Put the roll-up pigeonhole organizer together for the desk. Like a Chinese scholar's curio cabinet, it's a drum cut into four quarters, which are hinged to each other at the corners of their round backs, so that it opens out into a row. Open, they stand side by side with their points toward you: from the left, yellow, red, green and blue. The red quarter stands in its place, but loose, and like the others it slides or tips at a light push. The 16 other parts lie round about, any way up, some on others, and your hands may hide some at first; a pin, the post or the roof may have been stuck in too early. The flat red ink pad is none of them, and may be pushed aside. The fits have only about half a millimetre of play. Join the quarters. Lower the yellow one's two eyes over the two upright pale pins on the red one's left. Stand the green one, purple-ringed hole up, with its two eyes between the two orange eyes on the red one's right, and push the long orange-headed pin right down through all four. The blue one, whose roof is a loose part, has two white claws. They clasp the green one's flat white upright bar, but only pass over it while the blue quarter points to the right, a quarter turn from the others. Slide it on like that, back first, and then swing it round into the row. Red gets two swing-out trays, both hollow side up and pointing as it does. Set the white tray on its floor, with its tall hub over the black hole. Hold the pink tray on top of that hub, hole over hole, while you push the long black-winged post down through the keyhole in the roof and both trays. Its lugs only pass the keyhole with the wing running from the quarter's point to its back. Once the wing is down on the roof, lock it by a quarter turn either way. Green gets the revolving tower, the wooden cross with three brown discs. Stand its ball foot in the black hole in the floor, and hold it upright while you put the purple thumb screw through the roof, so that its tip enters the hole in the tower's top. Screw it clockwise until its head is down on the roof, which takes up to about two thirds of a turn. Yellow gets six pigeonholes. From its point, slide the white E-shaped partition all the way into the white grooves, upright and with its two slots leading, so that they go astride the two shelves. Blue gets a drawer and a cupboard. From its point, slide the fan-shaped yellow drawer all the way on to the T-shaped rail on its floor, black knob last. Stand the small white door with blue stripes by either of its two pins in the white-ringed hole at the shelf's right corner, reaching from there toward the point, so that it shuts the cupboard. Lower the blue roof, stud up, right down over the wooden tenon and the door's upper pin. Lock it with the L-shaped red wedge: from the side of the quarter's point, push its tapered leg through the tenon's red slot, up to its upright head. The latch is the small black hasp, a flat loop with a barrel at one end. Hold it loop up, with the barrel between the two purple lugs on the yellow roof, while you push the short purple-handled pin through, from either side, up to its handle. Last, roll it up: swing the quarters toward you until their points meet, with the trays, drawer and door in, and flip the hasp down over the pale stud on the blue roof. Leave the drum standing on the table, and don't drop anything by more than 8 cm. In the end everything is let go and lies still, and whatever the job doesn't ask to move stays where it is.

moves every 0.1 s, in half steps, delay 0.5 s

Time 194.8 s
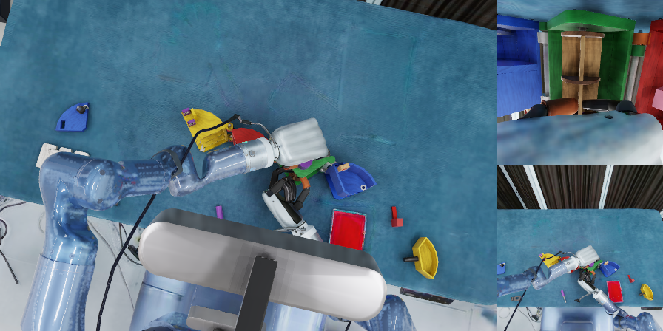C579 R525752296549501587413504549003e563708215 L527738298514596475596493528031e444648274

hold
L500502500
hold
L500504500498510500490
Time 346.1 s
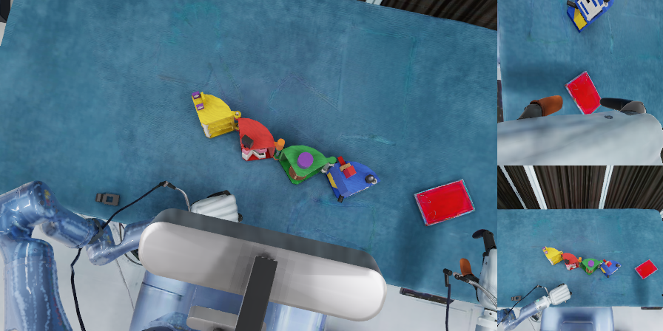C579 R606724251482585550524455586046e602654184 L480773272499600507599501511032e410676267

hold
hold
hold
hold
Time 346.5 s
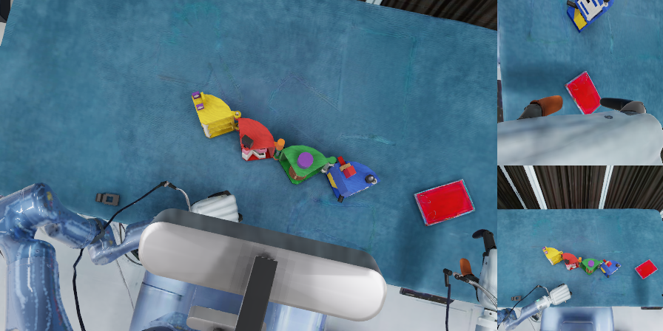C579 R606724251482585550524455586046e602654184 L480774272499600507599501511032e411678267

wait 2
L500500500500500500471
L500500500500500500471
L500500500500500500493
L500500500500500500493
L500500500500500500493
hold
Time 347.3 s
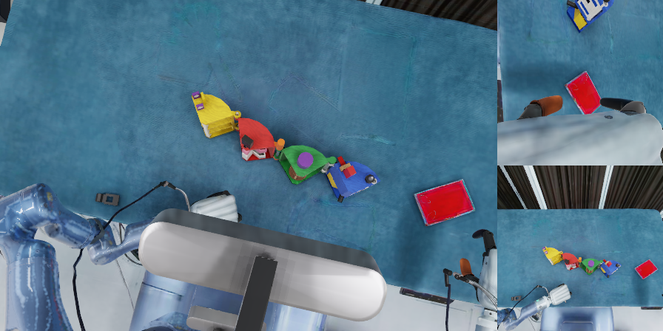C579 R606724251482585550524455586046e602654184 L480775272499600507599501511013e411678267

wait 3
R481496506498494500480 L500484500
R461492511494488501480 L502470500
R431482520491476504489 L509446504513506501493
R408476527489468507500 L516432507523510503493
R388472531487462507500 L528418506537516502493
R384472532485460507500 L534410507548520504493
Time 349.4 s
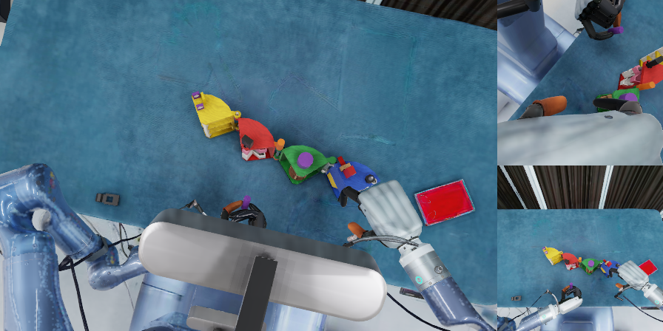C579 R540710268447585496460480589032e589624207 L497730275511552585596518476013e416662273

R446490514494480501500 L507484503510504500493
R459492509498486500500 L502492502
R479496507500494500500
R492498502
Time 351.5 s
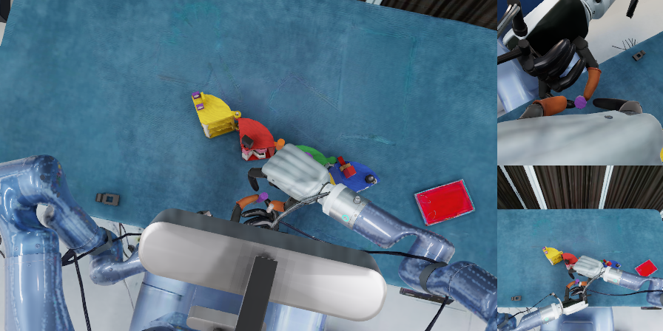C579 R504711276450580465429486569032e579628227 L504715276524521595591530471013e421655275

hold
hold
R500500500500500500470
R500500500500500500470
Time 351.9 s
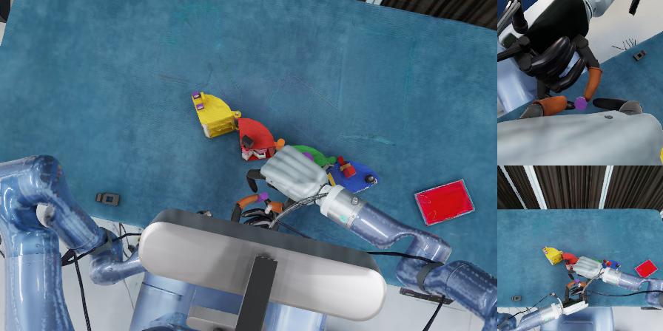C579 R504712276450579465429486569032e579630228 L504715276524521595591530471013e421655275

R502500500500500500490
R502500500500500500490
R500500500500500500490
hold
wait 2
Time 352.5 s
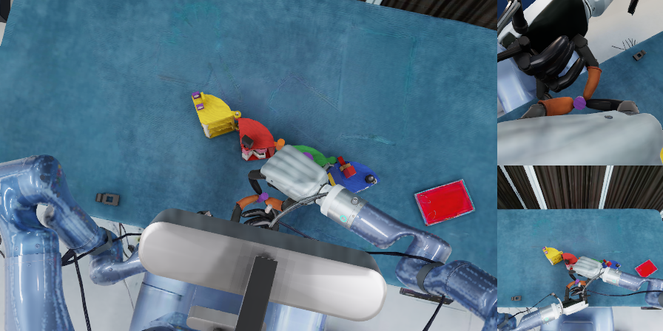C579 R504712276450579465429486569014e579630228 L504715276524521595591530471013e421654275

hold
L500502500498500500527
L500502500498500500527
L500500500500500500516
L502498498502502500505
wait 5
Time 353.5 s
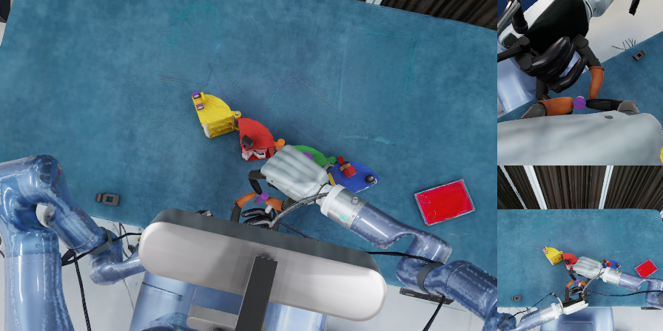C579 R504712276450579465429486569014e579630227 L504715276524521595591530471027e421654275

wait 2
L491510486498498500515
L484520473498498500515
L463538463490492494510
L445546463485484489505
L424552480477472481500
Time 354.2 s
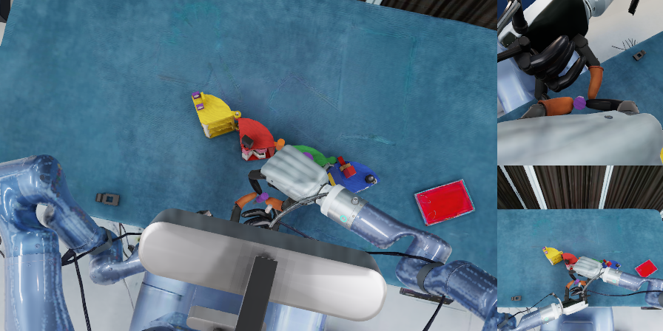C579 R504712276450579465429486569014e579630227 L504715276524521595591530470027e421655275

L415548497470462474500
L412546510469458472500
L416544511467456471500
L416542511467454471500
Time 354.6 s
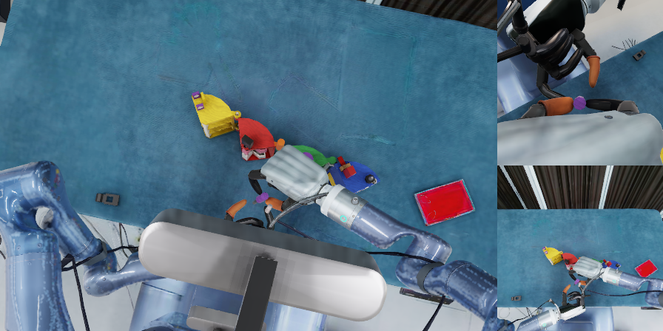C579 R504712276450579465429486569014e579630227 L498719271521523595592527473038e417663272

L418540510468454468500
L421538512468454468500
L423538511467456471500
L423536513467454471500
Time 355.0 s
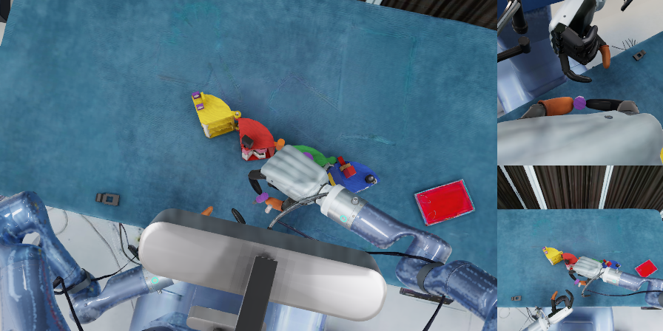C579 R504712276450579465429486569014e579630227 L481729271502541591600506495038e404680262

L421536514469454472500
L421536514469454472500
L421536514467454471500
L418536517467454471500
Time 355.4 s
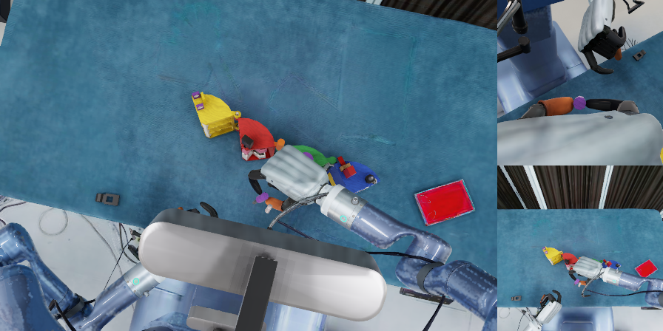C579 R504712276450579465429486569014e579630227 L463739273486567573594485531038e395690249

L416536517467454473500
L411538516468454475500
L411538514468454475500
L413538516470458476500
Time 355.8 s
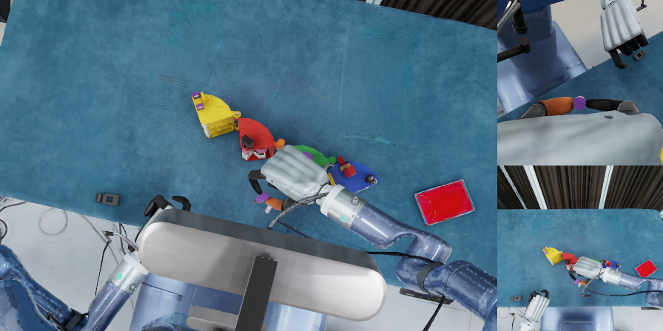C579 R504712276450579465429486569014e579630227 L448747275483586549575479563038e389692241

L417536515470462478500
L427530512476470483500
L437524512480474486500
L453520509487482489500
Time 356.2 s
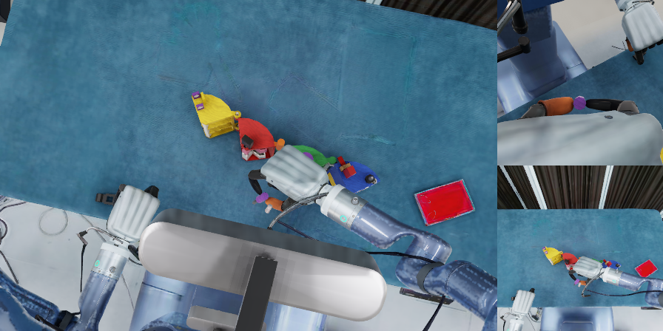C579 R504712276450579465429486569014e579630227 L434754278490596525550483585038e384688238

L462514506490486494500
L479506505496494499500
L493500504
hold
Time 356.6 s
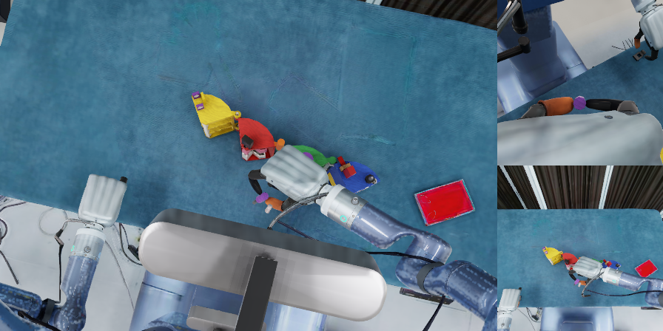C579 R504712276450579465429486569014e579630227 L417762280504600503522496597038e378680238

hold
hold
L500506500
L500510500
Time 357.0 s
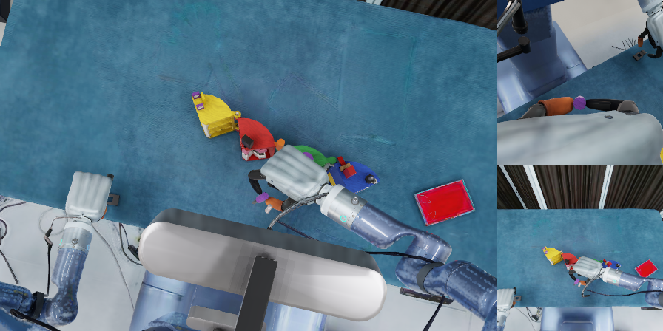C579 R504712276450579465429486569014e579630227 L413764281507600499517500599038e377676238

L502512500
L504514499
L504514499
L503512497
L502512498
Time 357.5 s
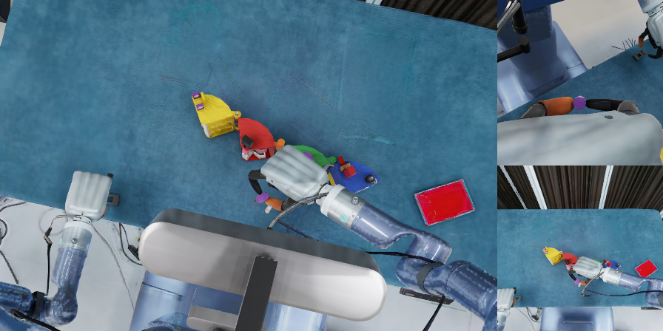C579 R504712276450579465429486569014e579630227 L412764281506600500517499599038e377677238

L502516500
L502514500
L502514498
L502514498
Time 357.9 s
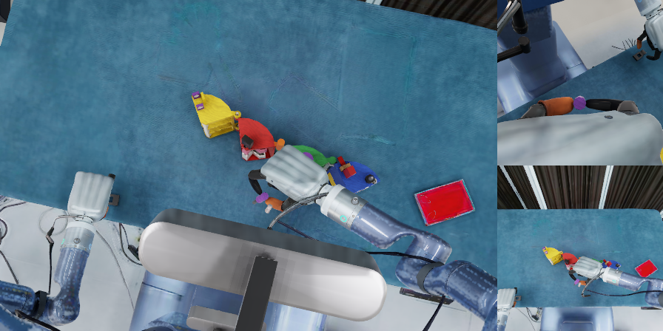C579 R504712276450579465429486569014e579630227 L413767281506600500517499598038e378679238

L503512497
L503512497
L503514497
L502514498
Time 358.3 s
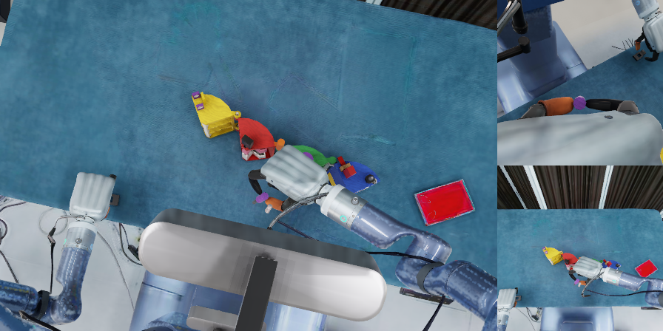C579 R504712276450579465429486569014e579630227 L413769281506600500517499599038e378680237

L503514497
L502514498
L503512497
L502506498
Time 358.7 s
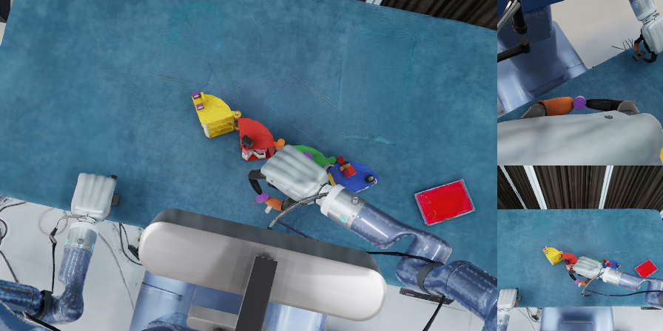C579 R504712276450579465429486569014e579630227 L413771281506600500517499599038e379682237

L503502497
hold
hold
L502502498498500498460
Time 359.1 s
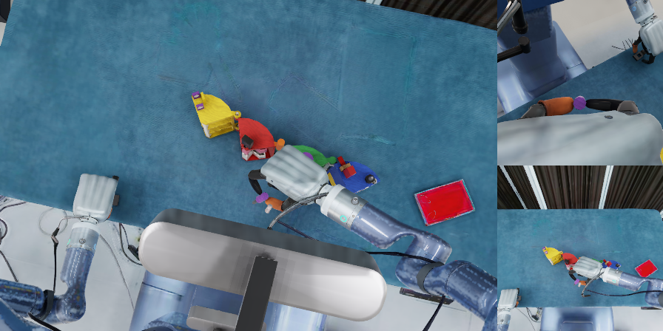C579 R504712276450579465429486569014e579630227 L413774281507600500517499599038e380684237

L502502498498500498460
L500500500500500500481
L500500500500500500481
L500500500500500500481
hold
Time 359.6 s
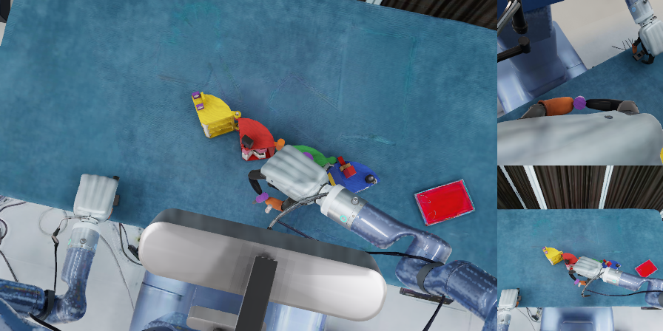C579 R504712276450579465429486569014e579630227 L413774281507600499517499599032e380684237

L500502500
hold
L500504500
hold
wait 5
